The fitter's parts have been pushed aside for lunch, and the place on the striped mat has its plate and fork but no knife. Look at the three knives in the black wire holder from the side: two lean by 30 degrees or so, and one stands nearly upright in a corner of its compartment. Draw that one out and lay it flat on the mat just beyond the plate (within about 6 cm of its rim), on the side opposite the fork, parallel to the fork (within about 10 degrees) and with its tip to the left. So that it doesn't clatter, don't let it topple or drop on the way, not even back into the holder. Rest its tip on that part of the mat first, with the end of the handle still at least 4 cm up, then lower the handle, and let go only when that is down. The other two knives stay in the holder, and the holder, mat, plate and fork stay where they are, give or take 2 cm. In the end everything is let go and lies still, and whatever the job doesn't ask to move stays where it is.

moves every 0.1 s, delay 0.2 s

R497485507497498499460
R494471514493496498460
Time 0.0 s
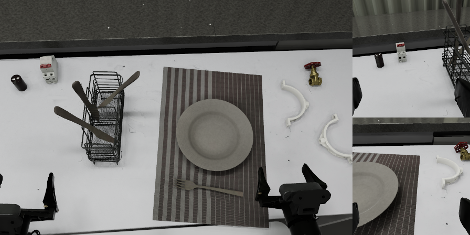C566 R570680301496531595600500505100 L427672296500516599599510498100

R485454528493492497460
R477440540495488497479
R464442548496485497491
R456447551496484498500
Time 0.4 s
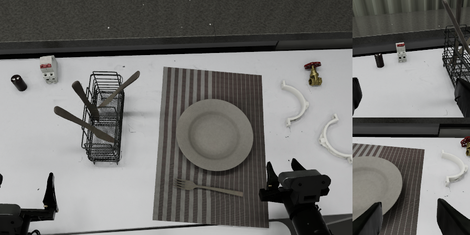C566 R567675305491543590600499510050 L427672296500516599599510498100

R446454549497483499500
R440459547498484499500
R434465541498484500500
R431469536498485500500
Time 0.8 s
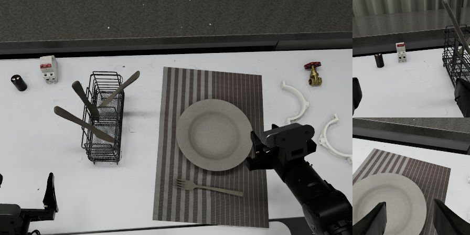C566 R553661319476551583596497529046 L427672296500516599599510498100

R428475529498486499500
R426475524500487500500
R425478519501488500500
R425479516501488500500
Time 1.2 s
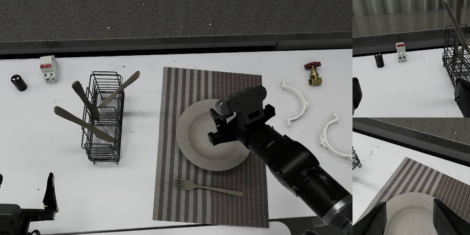C566 R529656330464557573589497546046 L427672296500516599599510498100

R424480511502489500500
R424480508503490501500
R425482504504491501500
R426481502504492502500
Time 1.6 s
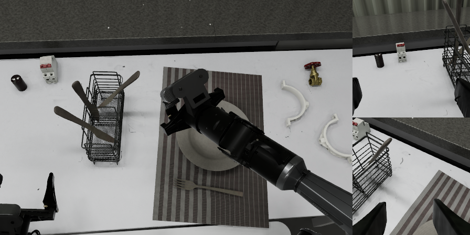C566 R503657335455561565581497559045 L427672296500516599599510498100

R433480499505493502500
R440479497505494503500
R452477497506496503500
R461474498506497504500
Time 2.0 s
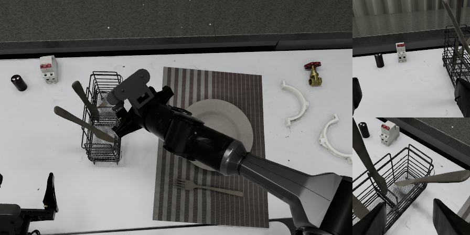C566 R477661334450563559574496567045 L427672296500516599599510498100

R473470499507499504500
R482467499507499505500
R492464500506500505500
R499462502506501505500
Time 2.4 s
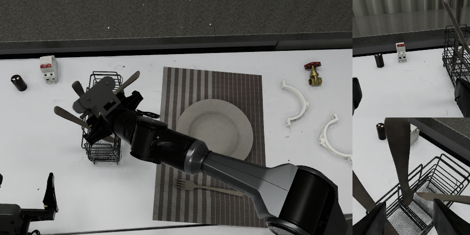C566 R463665333448563557570494571045 L427672296500516599599510498100

R503460502506501505500
R504460501506501505500
R505460501506501505500
R505460501506501505500
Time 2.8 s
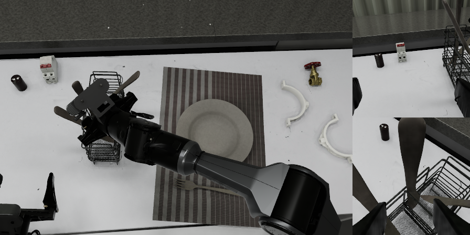C566 R461666332447563557570494571045 L427672296500516599599510498100

R504464501505501505500
R503473501503501504500
R502486500
R501497500
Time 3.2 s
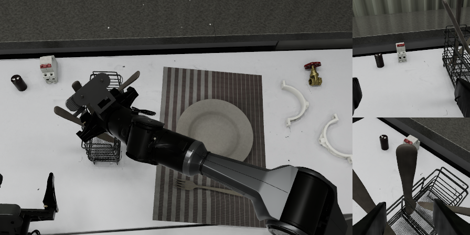C566 R462658333446559560571494571045 L427672296500516599599510498100

hold
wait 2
R494505504
R490507508
R487510510
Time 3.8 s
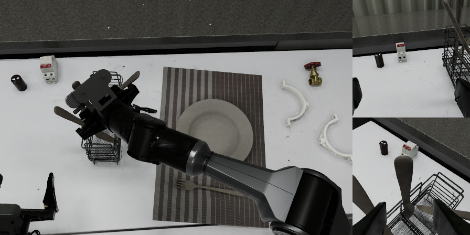C566 R462656333445558561571494570045 L427672296500516599599510498100

R489510509
R491508508
R492504508
R493503508
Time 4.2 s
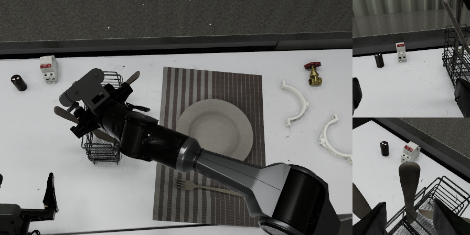C566 R458658335445558560571493570045 L427672296500516599599510498100

R495503509
R496502509
R496502510
R497501508
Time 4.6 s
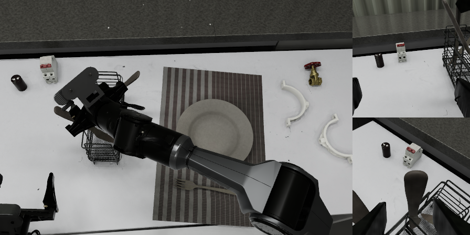C566 R455659336445558560570493571045 L427672296500516599599510498100

R499501506500501501485
R501501505500501501485
R502500504500501501492
R502500504
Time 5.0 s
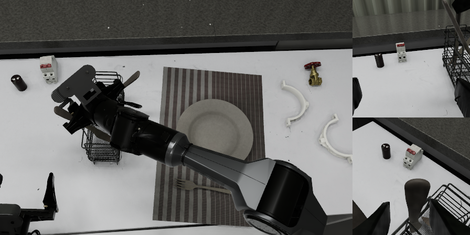C566 R454660338445558560570494571035 L427672296500516599599510498100

R502500504
R501500503
R500500502500500500469
R499500501500500500469
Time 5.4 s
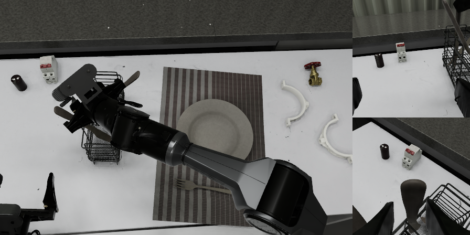C566 R455659338445558560571494570031 L427672296500516599599510498100

R499500500500500500484
R499500500500500500484
R499500500500500500484
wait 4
R504493502500500501490
R509486505500500502490
R514470505501500504490
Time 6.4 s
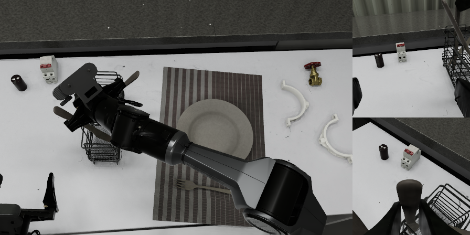C566 R455660339445558561571494570017 L427672296500516599599510498100

R517453504501500507490
R520431501502500510490
R522416499502500513490
R527413503500502515490
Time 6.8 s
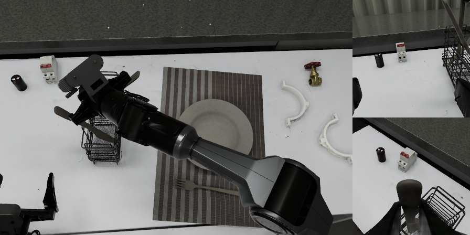C566 R458653341444557560571496570017 L427672296500516599599510498100

R531417507497505516490
R538443521491512518490
R544466531486518520490
R548485538482522521490
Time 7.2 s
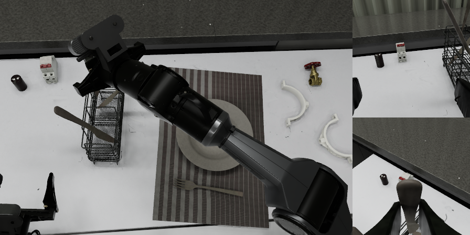C566 R466628344440550562575508566017 L427672296500516599599510498100

R549494539480524522490
R549499536480525522490
R548505533480525522490
R548513530479524521490
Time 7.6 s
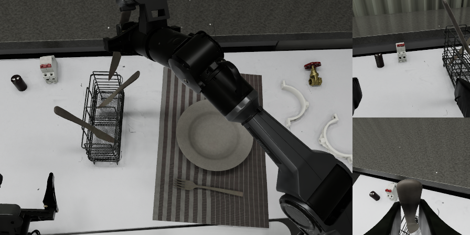C566 R483625357448552568585533540017 L427672296500516599599510498100

R547519528479524520490
R547526524478524519490
R546532521477524519490
R546539516476524518490
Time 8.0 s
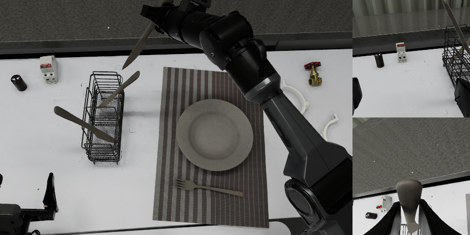C566 R500629368458559569584555504017 L427672296500516599599510498100

R545544513475524517490
R544548507475524516490
R543550503475524516490
R541553497474524516490
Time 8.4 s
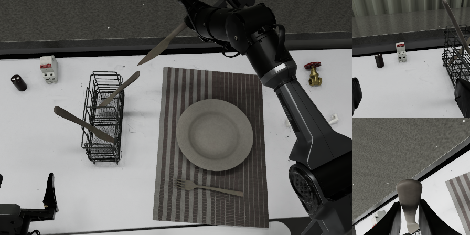C566 R517642374468570564569563465017 L427672296500516599599510498100

R539554494474524515490
R538556489473524515490
R536558485473524515490
R535559480472524515490
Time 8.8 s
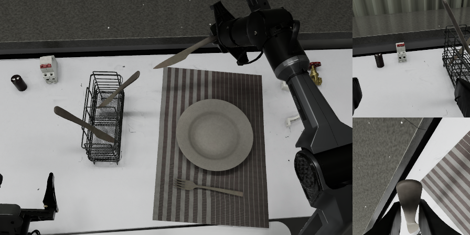C566 R533658375475582552546557432017 L427672296500516599599510498100

R533560476472525515490
R529555474474523514490
R525551474476521513490
R518543475479517512490
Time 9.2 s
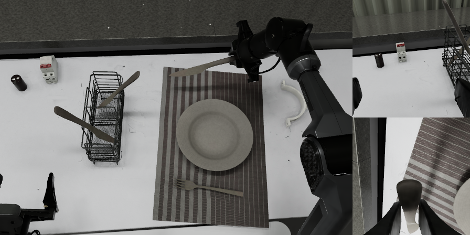C566 R547675371478591536517540410017 L427672296500516599599510498100

R513537475481515511490
R507528477484511510490
R502522479487509509490
R496515482490505507490
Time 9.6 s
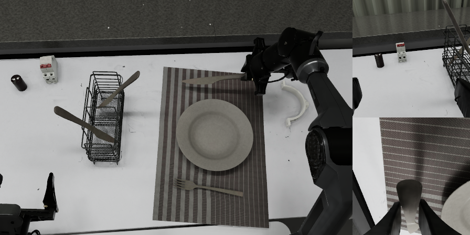C566 R557688367478594525495524403017 L427672296500516599599510498100

R493510484491502506490
R491507487493500506490
R491506487493500506490
R491505487494500506490
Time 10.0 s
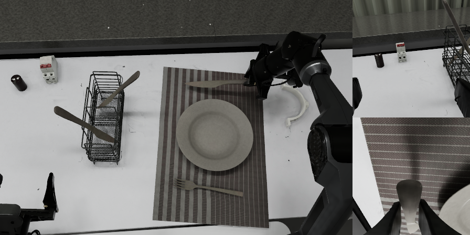C566 R559691366477595522489520403017 L427672296500516599599510498100

R490504487494500505490
R492504488495499504490
R494503491496499503490
R496502495497499502490
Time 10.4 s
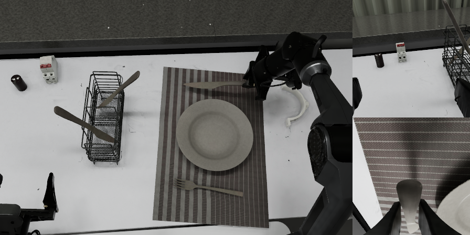C566 R558691364474595520487517402017 L427672296500516599599510498100

R498501497
hold
hold
hold
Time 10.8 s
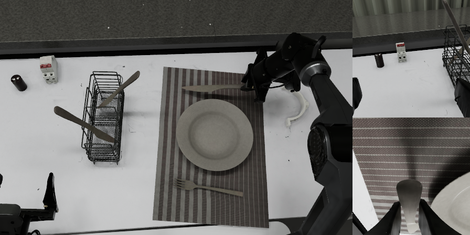C566 R557692363472595517488514402017 L427672296500516599599510498100

R500504502
R500509502
R500512503
R501514502
R501514504
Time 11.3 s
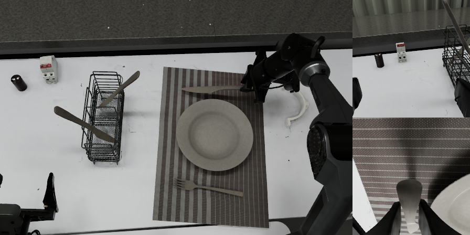C566 R557693362472595515488513402017 L427672296500516599599510498100

R502514504501501501490
R504515503500502504490
R505516502499502507490
R506518502497502510490
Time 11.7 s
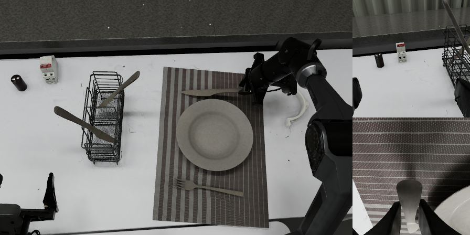C566 R557698363471595515488512401017 L427672296500516599599510498100

R506521501497502511490
R504520500496502510490
R503518500497501509490
R501515499496500507490
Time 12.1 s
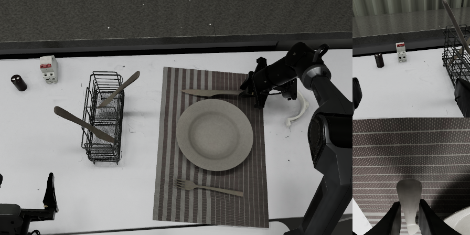C566 R558703363462591513484508402017 L427672296500516599599510498100

R500513499497500507490
R500510499497500506490
R500509499497500505490
R499508498498500504490
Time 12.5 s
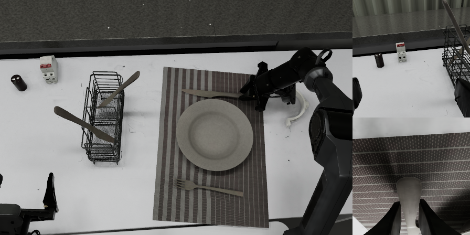C566 R559709364455588511483504402017 L427672296500516599599510498100

R499507498
R499505498
R499503498
R499503497
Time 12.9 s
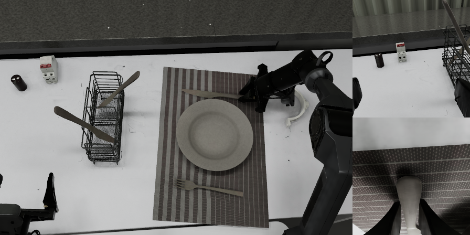C566 R559711364452587510483502401017 L427672296500516599599510498100

R499503497
R499503497
R499503497
R499503497
R499503497
R499502498
R499502498
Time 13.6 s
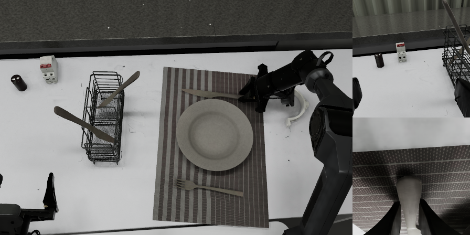C566 R559711364451587511483502402017 L427672296500516599599510498100

R499502498
R499502498
R499502498
R499502498
R499502498
R499501498
R499501498
R499501499
R499501499500500500516
R500500500500500500516
R500487500503500499513
R500475498505499499500
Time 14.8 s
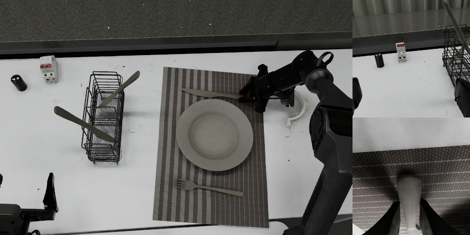C566 R559711364451587511482502402024 L427672296500516599599510498100

R499455496509499498500
R499435498514499497500
R500445502513500498500
R500465504509500499500
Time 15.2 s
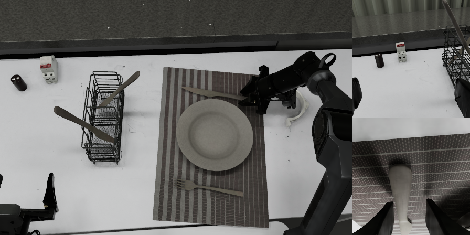C566 R559706361452587512482504402031 L427672296500516599599510498100

R500483504505500499500
R500489504503500500500
R500488506504500500500
R500487506504500500500
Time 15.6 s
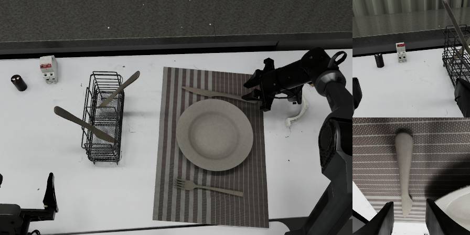C566 R559698360453586518483510402031 L427672296500516599599510498100

R500488506504500500500
R500491506503500500500
R500494505
R500497503
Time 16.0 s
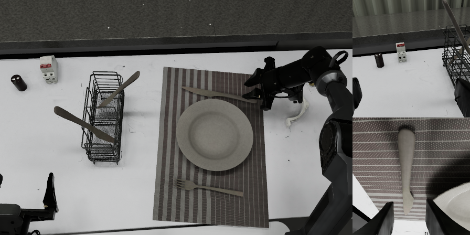C566 R559696361453586519483512402031 L427672296500516599599510498100

hold
hold
hold
hold
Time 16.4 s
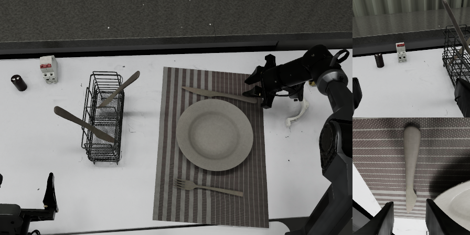C566 R559695362453586520483514402031 L427672296500516599599510498100

hold
hold
hold
hold
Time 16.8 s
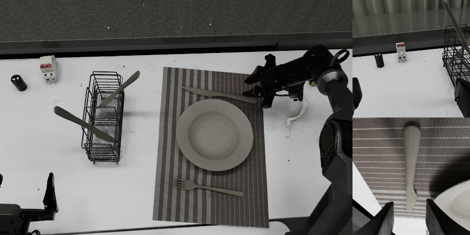C566 R559695362453586520483514402031 L427672296500516599599510498100

hold
hold
hold
hold
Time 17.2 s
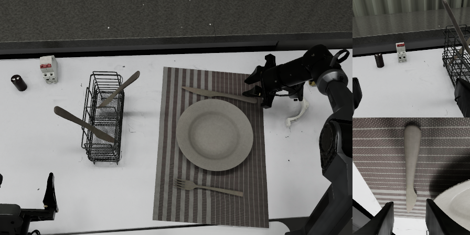C566 R559695362453586520483514402031 L427672296500516599599510498100

hold
hold
hold
hold
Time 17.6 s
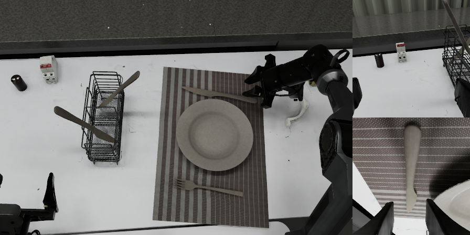C566 R559695362453586520483514402031 L427672296500516599599510498100

done
